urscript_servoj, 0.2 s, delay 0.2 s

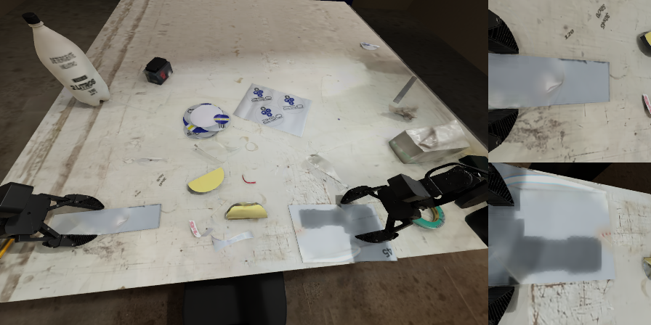R joints 33 -60 -16 -114 -1 6 78, 250 -334 9, -9 50 -86, 100 3 -9, 94. L joints 40 61 24 -108 3 0 -72, 275 382 13, 6 -50 -87, -100 -8 -2, 68. Camera 161 15 520, 50 -8 -86, -6 -100 6
servoj([0.5800, -1.0511, -0.2784, -1.9859, -0.0167, 0.1057, 1.3625]) # right
rq_move(27) # right
servoj([0.6902, 1.0612, 0.4229, -1.8931, 0.0493, 0.0029, -1.2483]) # left
rq_move(90) # left

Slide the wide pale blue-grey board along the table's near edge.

servoj([0.6263, -1.0343, -0.3121, -2.0022, -0.0092, 0.1036, 1.3642]) # right
rq_move(31) # right
servoj([0.8145, 0.9693, 0.5267, -1.9650, 0.0098, 0.0097, -1.2572]) # left
rq_move(116) # left
